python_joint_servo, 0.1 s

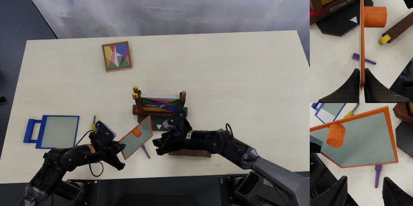R joints 47 73 -38 49 28 -20, 164 -11 176, 18 67 -72, 54 -68 -50, 39. L joints -21 52 -26 -37 43 38, 148 126 163, 30 -56 -77, -70 -68 23, 3. Camera 7 6 907, 37 0 -93, -3 -100 -1
right.servo_j([0.826, 1.282, -0.671, 0.851, 0.482, -0.354])
right.gripper.move(0.039)
left.servo_j([-0.367, 0.901, -0.446, -0.651, 0.753, 0.661])
left.gripper.move(0.003)

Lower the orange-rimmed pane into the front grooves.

right.servo_j([0.759, 1.250, -0.709, 0.970, 0.723, -0.172])
right.gripper.move(0.040)
left.servo_j([-0.461, 0.886, -0.467, -0.675, 0.816, 0.773])
left.gripper.move(0.000)
